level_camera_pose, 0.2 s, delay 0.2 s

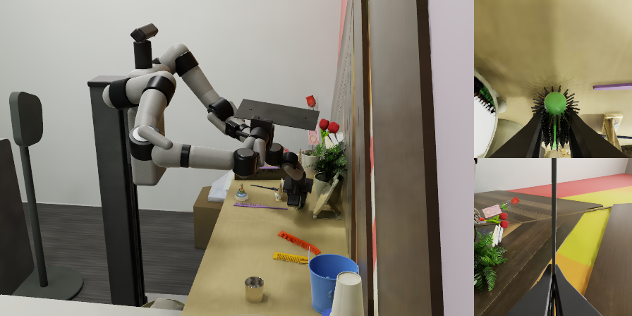R 97 446 1552, 32 -22 92, 5 -97 -25, 2. L 228 809 1748, 10 94 33, -96 0 27, 23. Camera 841, 0 34 94, 100 0 0
R524611638532478592505403475002 L557702687510594533404500527023

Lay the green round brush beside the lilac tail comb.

R524611638532478592505403475000 L557698688510594534403501526019
